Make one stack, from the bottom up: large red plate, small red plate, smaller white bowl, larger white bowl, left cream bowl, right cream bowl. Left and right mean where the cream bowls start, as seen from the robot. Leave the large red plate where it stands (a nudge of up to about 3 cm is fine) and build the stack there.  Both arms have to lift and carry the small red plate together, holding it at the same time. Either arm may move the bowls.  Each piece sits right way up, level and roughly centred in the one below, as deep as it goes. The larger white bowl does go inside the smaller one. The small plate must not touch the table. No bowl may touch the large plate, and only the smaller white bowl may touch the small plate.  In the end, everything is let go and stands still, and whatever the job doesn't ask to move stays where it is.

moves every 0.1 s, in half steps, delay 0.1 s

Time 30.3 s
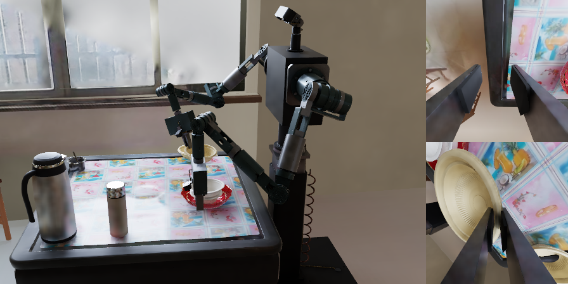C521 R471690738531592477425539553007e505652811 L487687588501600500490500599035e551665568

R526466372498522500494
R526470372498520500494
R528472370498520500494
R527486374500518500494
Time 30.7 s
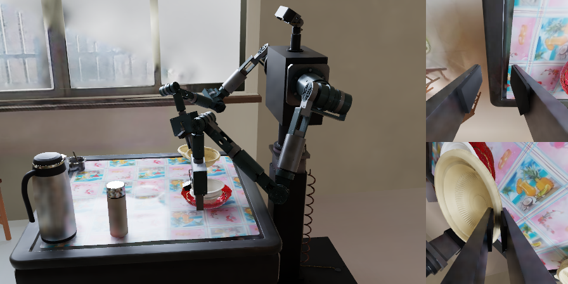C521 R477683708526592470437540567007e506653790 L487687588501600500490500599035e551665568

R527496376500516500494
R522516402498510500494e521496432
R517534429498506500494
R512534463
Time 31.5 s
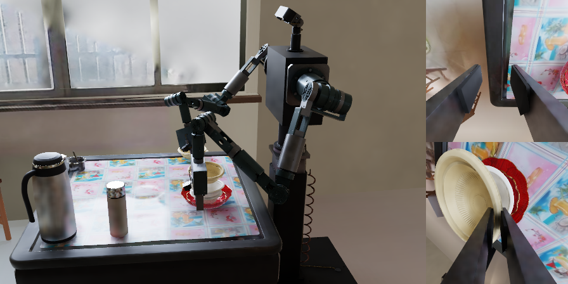C521 R482688683522592467446540574007e510652773 L487687588501600500490500599035e551665568

hold
R500508500
R500516498496500498494
R502534496487500493494
R502548498481500490494
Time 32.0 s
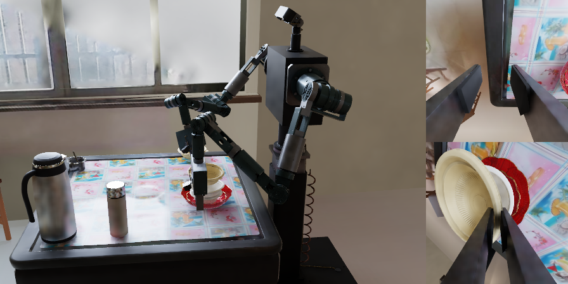C521 R482691682523590464446543572007e511654773 L487687588501600500490500599035e551665568

R502552502487502493494
R502548502492502495494e508514521
R502536500e501504514
R500526504
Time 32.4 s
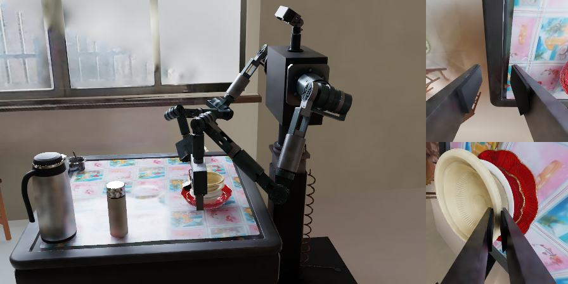C521 R482701682527586456449552569007e514659778 L487687588501600500490500599035e551665568

R500512500500500500516
R500504500500500500516
R500500500500500500509
hold
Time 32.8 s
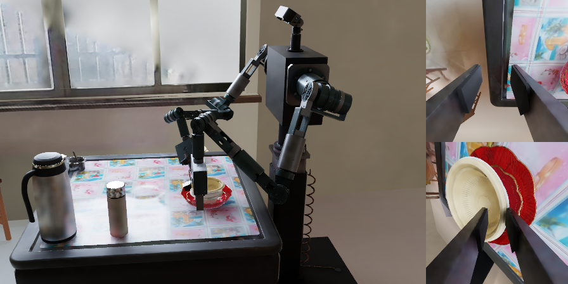C521 R481703682527586456449552569022e514659778 L487687588501600500490500599035e551665568

hold
hold
R495488506
R493478511
R485468529
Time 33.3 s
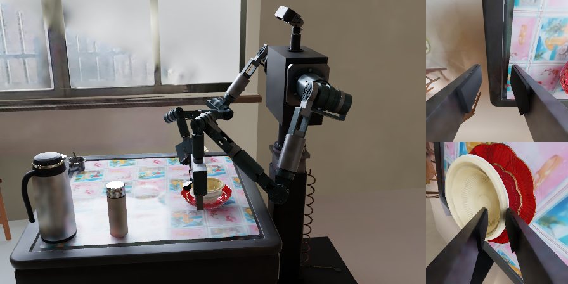C521 R482702683528586457449552569022e514659779 L487687588501600500490500599035e551665568

R481460542
R478470578502502502500
R477482606
R474492630504504502506
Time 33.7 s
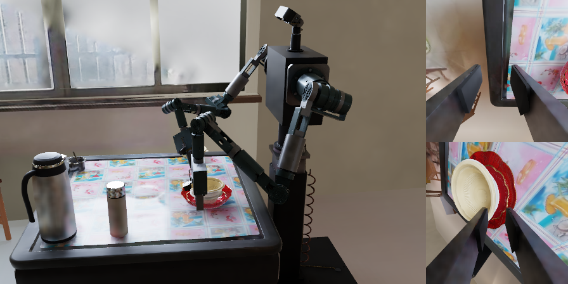C521 R478695695527586457448551569022e512659788 L487687588501600500490500599035e551665568

R475498638506506503506
R475502642506508503507
R477502640506508501505
R479504641506506501500e523508585
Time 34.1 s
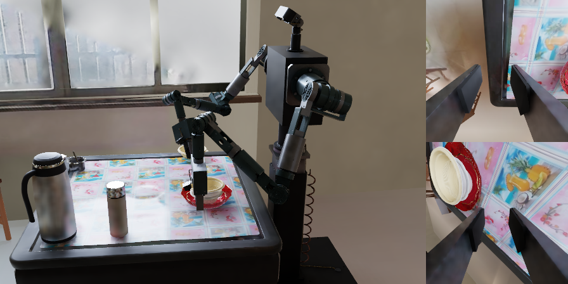C521 R473694724524588458451548573032e514661808 L487687588501600500490500599035e551665568

R479504641506506503500e528506581
R479504641504508502500
R479506643506508503500
R481508643506508503500
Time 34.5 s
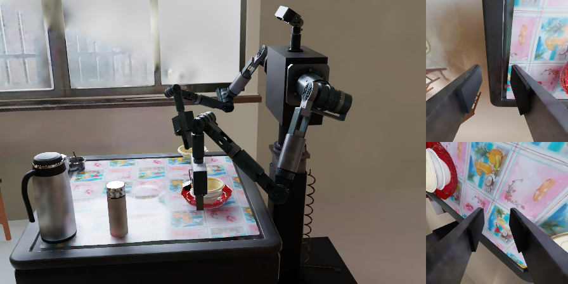C521 R469694753521589460453545576033e519661826 L487687588501600500490500599035e551665568

R481506641506508501500
R481508643506506501500
R481508641506506503500e530482563
R483514641506508501500e530484555
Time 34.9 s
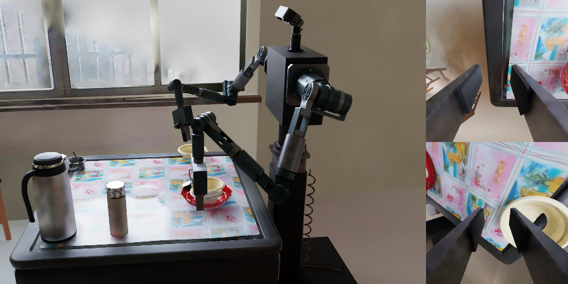C521 R465695782518591463455541579033e524657842 L487687588501600500490500599035e551665568

R483516639504506500500
R485520621
R489524603502504500500
R496524562
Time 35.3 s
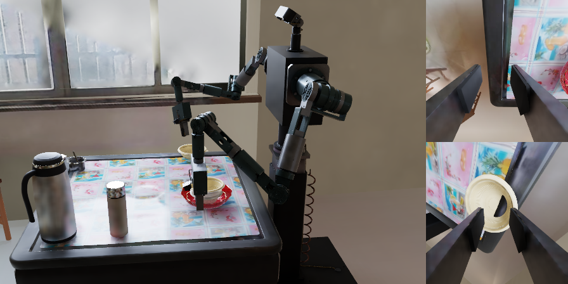C521 R462699809516592464458539582033e530653853 L487687588501600500490500599035e551665568

R501524530
R503514510
R502504502
hold
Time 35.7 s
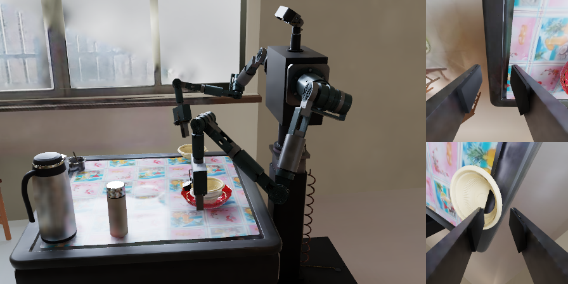C521 R461703815516592464459539582033e532652855 L487687588501600500490500599035e551665568

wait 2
R500508498
R502514498
R505530492
R507546489502502498500
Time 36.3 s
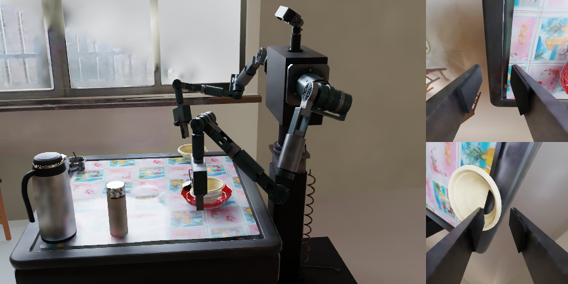C521 R461705815516592464459539582033e532653855 L487687588501600500490500599036e551665568

R510548485
R510542485
R507530489
R505520492
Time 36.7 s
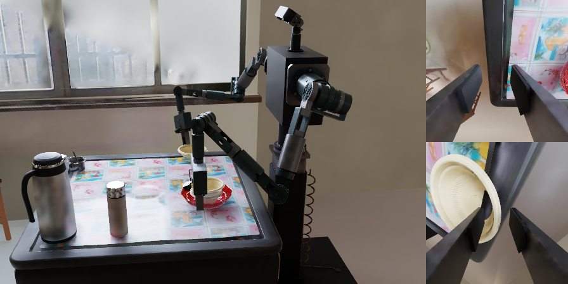C521 R463714812516592465460538583033e534656853 L487687588501600500490500599036e551665568

R502510496500500500467
R502504498500500500468
R500502498500500500489
R500502500500500500491
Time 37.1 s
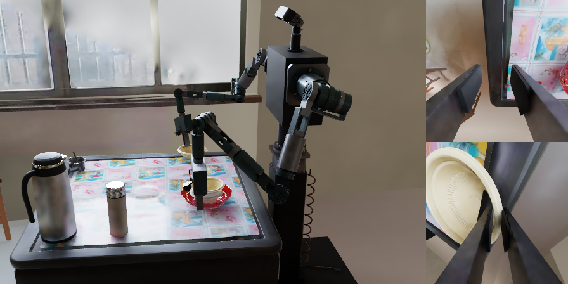C521 R463715811516592465460538583010e535657852 L487687588501600500490500599036e551665568

R500500500500500500491
R500500500500500500491
R500488500
R500476500
R502462482
R506452462
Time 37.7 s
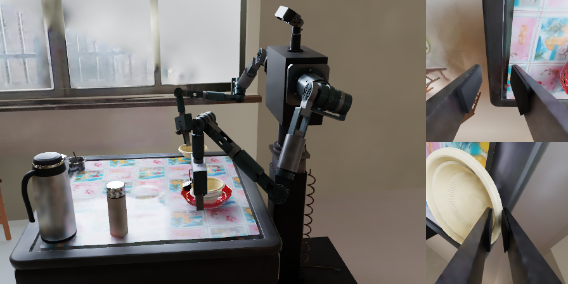C521 R464713811517592465460539583010e534656852 L487687588501600500490500599036e551665568

R510450425
R515452395
R519454375
R520456367
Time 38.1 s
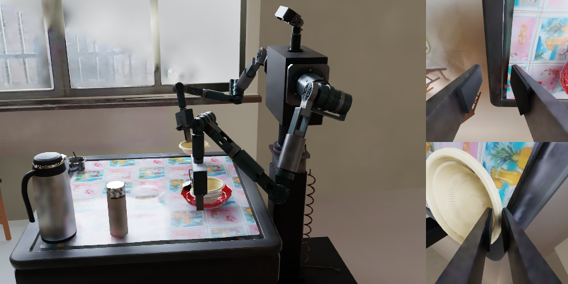C521 R467703794517592465461539584010e531658847 L487687588501600500490500599036e551665568

R521458361e467530416
R519458361e466528406
R519460357
R521462359
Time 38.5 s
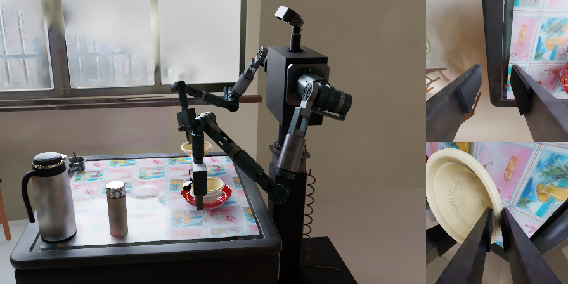C521 R471695765517592465461539584010e524664830 L487687588501600500490500599036e551665568

R523464358
R523464358
R523466360
R523468360
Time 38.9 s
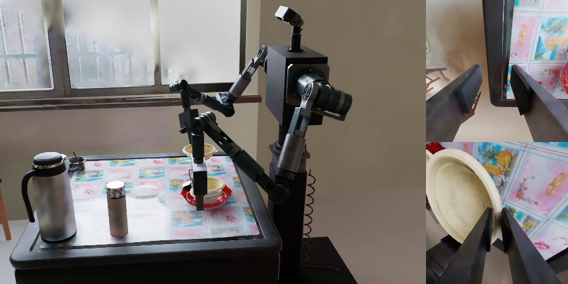C521 R475688740516592465461539583010e518665813 L487687588501600500490500599036e551665568

R523472358e486488382
R523474356e494484381
R525482358
R525490362
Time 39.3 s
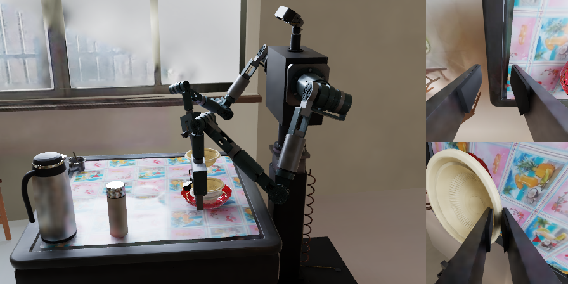C521 R480683707517592465461539583010e515662787 L487687588501600500490500599036e551665568

R522510388
R517524411
R509528453
R508524481
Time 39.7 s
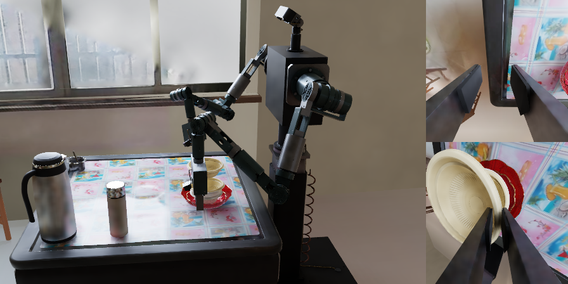C521 R483686686517592465460539583010e515658773 L487687588501600500490500599036e551665568

R503514494e495500512
R500506500e491496511
R498502504
hold
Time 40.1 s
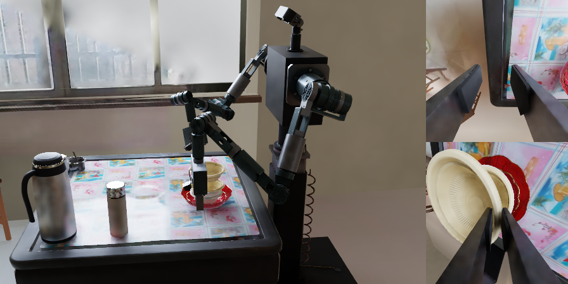C521 R484688684517592465460539583010e515658773 L487687588501600500490500599036e551665568

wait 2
R498508500
R498514498498500500491
R498532498494500499491
R498548500492500501491
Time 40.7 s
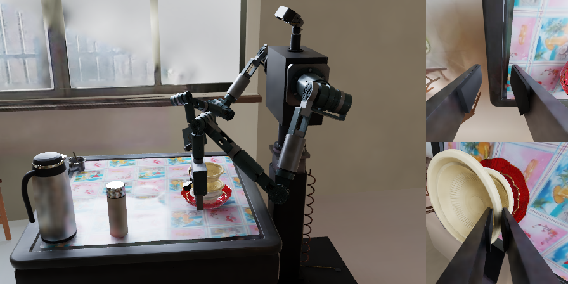C521 R483690683516592463460540582010e516658774 L487687588501600500490500599036e551665568

R500552502e507516527
R502548502498500500491e502510522
R500534504
R500522502
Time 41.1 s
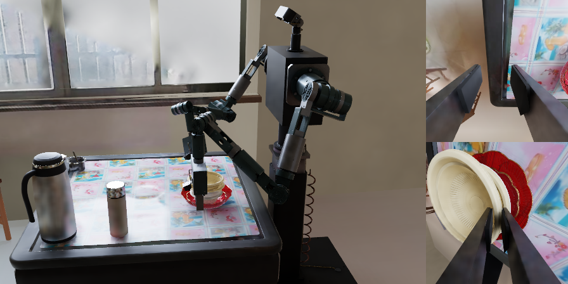C521 R483700683516590460460543581010e518662778 L487687588501600500490500599036e551665568

R500512500500500498514
R500506500500500498513
R500502500500500500508
hold
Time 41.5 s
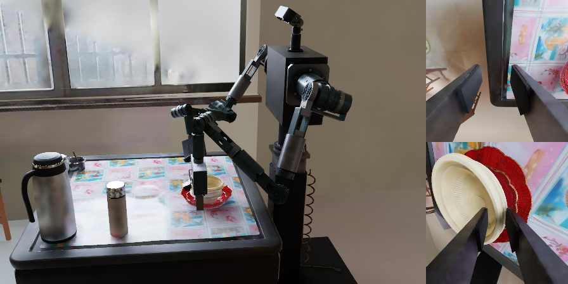C521 R483702684517590460460543581022e518662779 L487687588501600500490500599036e551665568

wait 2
R497486506
R495472512
R487440525500500500529
R480414536500500502529
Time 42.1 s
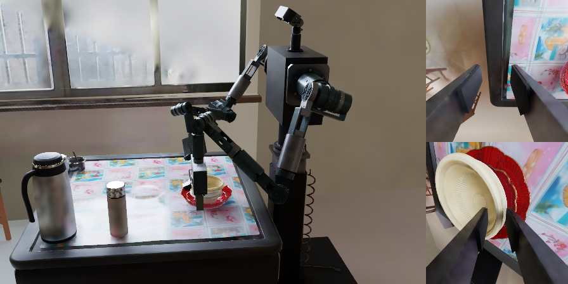C521 R483698686518590461460543581032e517661779 L487687588501600500490500599036e551665568

R476404540500500502518
R478404542500500500509
R483430528
R488458517
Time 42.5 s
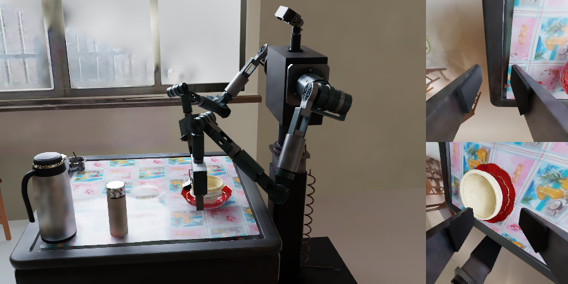C521 R479679694517590461460543581060e511657781 L487687588501600500490500599036e551665568

R493480507
R496494502
hold
hold
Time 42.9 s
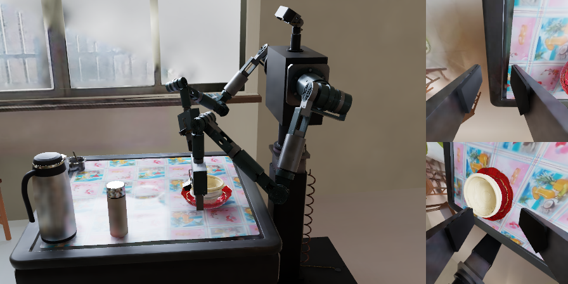C521 R478675695517590461460543581060e509655781 L487687588501600500490500599036e551665568

hold
hold
hold
hold
